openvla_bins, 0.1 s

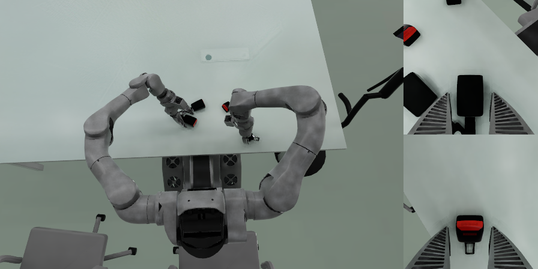R 249 7 1311, 27 34 90, 27 -92 27, 75. L -77 -83 1345, 46 46 76, -44 86 -26, 75. Camera 1284, -1 -29 -96

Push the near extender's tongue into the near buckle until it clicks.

128 128 128 128 128 128 161 128 128 128 128 128 128 160
